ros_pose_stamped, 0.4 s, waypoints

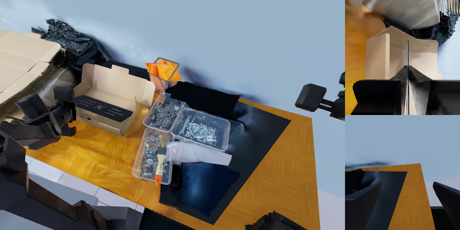R 307 -397 232, 59 -28 -76, -42 -91 1, 86. L 414 418 66, 85 8 -51, 52 -18 84, 1. Camera 22 18 617, 54 2 -84, 3 -100 0
right_pose: {position: {x: 0.3067, y: -0.3972, z: 0.2325}, orientation: {x: 0.916, y: -0.200, z: 0.339, w: 0.081}}
right_gripper: {position: 0.0857}
left_pose: {position: {x: 0.4141, y: 0.4179, z: 0.0664}, orientation: {x: 0.655, y: 0.573, z: 0.400, w: 0.289}}
left_gripper: {position: 0.0006}

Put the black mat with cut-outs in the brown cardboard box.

right_pose: {position: {x: 0.3067, y: -0.3970, z: 0.2327}, orientation: {x: 0.916, y: -0.200, z: 0.339, w: 0.081}}
right_gripper: {position: 0.0860}
left_pose: {position: {x: 0.4163, y: 0.4167, z: 0.0614}, orientation: {x: 0.653, y: 0.570, z: 0.404, w: 0.291}}
left_gripper: {position: 0.0154}
